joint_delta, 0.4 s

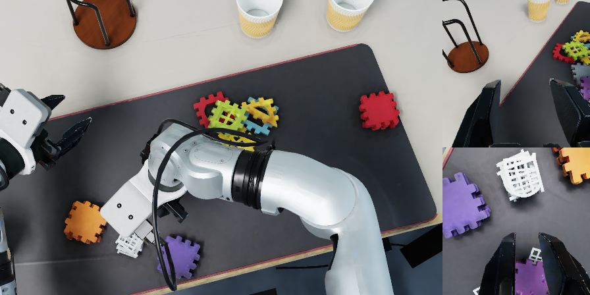R joints -95 -23 88 22 24 21 64, 284 50 58, -10 27 -96, 82 57 7, 20. L joints -50 38 -4 20 -12 33 -58, 409 134 140, 59 -69 -42, -78 -63 -5, 45. Camera 58 1 929, 32 -6 -95, -19 -98 0

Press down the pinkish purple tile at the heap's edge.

R592402427539570423470487 L510506413388527606489499
